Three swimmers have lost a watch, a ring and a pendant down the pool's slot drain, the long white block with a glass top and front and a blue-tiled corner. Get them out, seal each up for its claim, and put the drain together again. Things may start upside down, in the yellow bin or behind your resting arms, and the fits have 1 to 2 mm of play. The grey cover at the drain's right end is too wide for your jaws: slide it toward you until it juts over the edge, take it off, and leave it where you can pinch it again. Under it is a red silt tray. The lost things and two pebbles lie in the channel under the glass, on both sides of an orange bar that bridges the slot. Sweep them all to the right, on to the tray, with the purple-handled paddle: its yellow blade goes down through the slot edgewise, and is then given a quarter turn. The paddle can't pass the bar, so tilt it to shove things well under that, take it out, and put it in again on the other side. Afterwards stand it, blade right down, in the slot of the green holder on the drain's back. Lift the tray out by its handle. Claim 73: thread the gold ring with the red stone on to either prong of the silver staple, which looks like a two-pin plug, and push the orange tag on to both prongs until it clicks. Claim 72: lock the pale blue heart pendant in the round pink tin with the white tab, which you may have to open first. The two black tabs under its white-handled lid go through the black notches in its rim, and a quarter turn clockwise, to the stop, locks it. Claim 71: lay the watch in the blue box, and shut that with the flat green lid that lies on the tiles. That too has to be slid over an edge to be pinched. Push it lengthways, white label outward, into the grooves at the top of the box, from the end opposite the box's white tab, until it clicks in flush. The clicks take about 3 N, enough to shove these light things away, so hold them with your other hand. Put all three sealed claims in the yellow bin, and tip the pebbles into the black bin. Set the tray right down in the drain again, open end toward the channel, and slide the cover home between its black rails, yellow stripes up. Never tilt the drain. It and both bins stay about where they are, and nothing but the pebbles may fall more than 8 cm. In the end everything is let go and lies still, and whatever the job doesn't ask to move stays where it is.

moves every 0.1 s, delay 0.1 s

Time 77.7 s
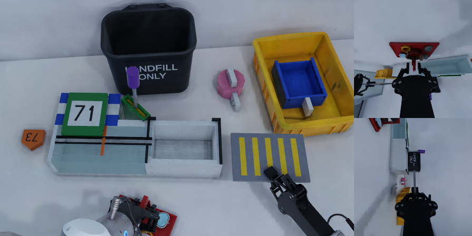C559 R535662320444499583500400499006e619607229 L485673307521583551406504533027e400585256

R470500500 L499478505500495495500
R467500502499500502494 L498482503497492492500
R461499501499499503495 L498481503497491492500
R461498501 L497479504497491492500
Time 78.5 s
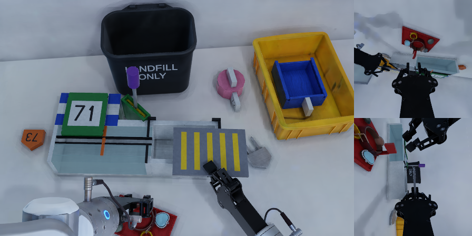C559 R510661322443497582504400499006e608618239 L483663305526585545404525509027e393583250

R470506501e481520507 L496482503497491493500
R482514500499500502494 L496483502497489493500
R489522500 L495483500495486491500
R497519500 L496484499495485491500
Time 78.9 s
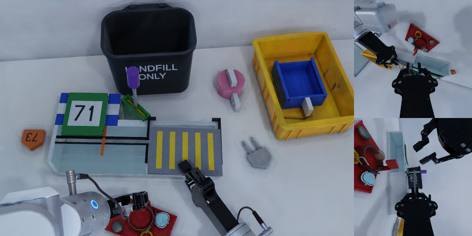C559 R502665323443495582506400499006e603624242 L482658304529586543407536491027e390583247

R504511500 L495487499495484491500
R505504501 L497491498494485491500e493509493
R503503500 L496493499494485491500
R500506500500500496494 L497496499494484491500
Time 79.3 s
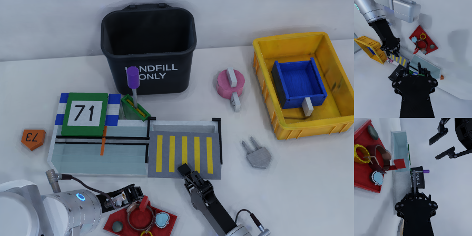C559 R502668323443496582506400499006e601626243 L480655303530586540419546464027e387586244

R499509501500500492494 L497497499494484492500
R499507501499501494494 L498499498494484492500
L498501498494484492500
L499502499494484492500
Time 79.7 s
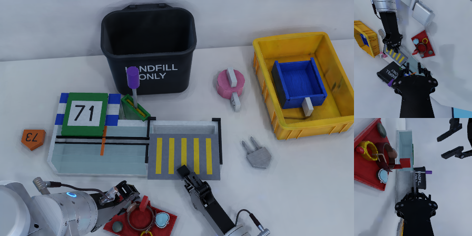C559 R502670323443500582500400499006e601625243 L480657301531587538435549442027e386589243

L499502499494483492500
L500503499494483492500
L500504499494484492500
L499504499494484492500
